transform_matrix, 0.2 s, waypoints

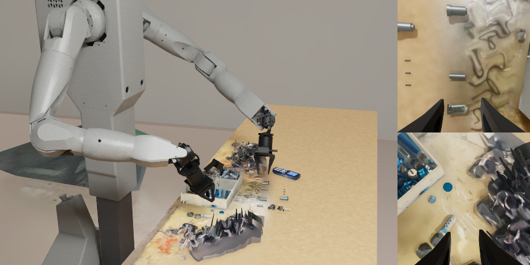R 548 -228 97, 32 39 -86, 79 -62 2, 29. L 660 108 75, 6 -32 -95, -99 -16 -1, 38. Base. Camera 1060 -1593 874, -35 87 -34, 93 37 0
right matrix: 0.526 0.787 0.321 0.548 0.686 -0.616 0.387 -0.228 0.503 0.017 -0.864 0.097; gripper: 0.029
left matrix: 0.152 -0.986 0.061 0.660 -0.933 -0.164 -0.320 0.108 0.326 -0.008 -0.945 0.075; gripper: 0.038
base: 0.000 0.000 0.000

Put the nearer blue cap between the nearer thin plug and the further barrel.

right matrix: 0.474 0.835 0.278 0.545 0.739 -0.550 0.390 -0.220 0.479 0.020 -0.878 0.093
left matrix: 0.151 -0.986 0.065 0.648 -0.932 -0.164 -0.324 0.130 0.330 -0.012 -0.944 0.088; gripper: 0.039
